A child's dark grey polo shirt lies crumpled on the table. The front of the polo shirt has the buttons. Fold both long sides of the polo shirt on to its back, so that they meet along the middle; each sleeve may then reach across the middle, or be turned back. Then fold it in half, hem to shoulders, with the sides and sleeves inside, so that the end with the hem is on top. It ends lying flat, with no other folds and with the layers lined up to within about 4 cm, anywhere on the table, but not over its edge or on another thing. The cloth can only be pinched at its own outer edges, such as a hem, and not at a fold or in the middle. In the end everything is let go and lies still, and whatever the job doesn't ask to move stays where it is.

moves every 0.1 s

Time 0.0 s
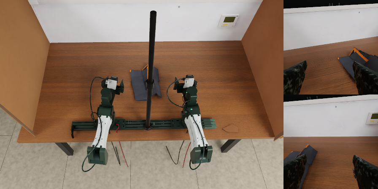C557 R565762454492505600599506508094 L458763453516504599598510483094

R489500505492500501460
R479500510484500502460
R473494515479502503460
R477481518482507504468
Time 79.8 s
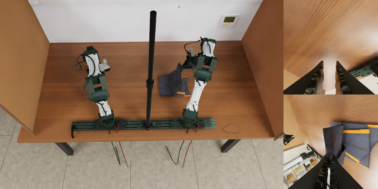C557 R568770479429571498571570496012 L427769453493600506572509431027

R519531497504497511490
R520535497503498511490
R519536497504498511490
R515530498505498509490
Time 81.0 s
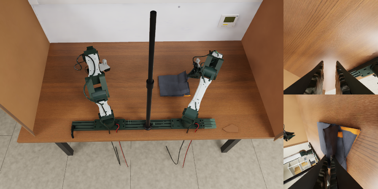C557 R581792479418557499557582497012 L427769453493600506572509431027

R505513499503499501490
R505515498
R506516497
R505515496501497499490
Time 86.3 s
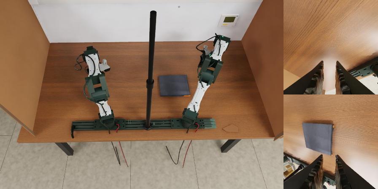C557 R597767478461592508592538504028 L427769453493600506572509431027

hold
hold
hold
hold
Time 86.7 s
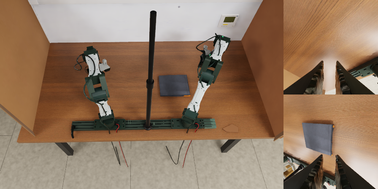C557 R597767478461592508592538504028 L427769453493600506572509431027

hold
hold
hold
hold
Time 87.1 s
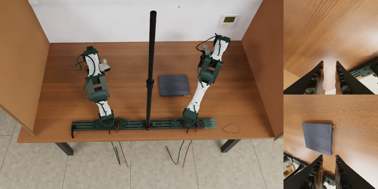C557 R597767478461592508592538504028 L427769453493600506572509431027

done
